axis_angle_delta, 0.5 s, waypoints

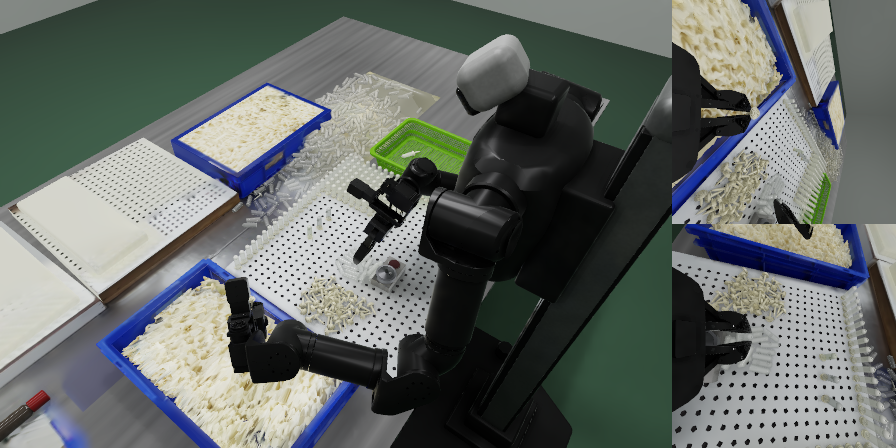R 319 76 52, 26 31 -92, 13 -95 -29, 13. L 431 386 90, 57 -58 -59, -69 -72 4, 3. Camera -124 772 1075, 41 -55 -73, -80 -60 0

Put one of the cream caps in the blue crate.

right position: 0.0 0.0 0.0; rotation: 0.18 0.98 -0.10 0.1; gripper: 0.0
left position: -4.5 7.1 1.6; rotation: 0.43 0.17 0.88 9.7; gripper: 0.0
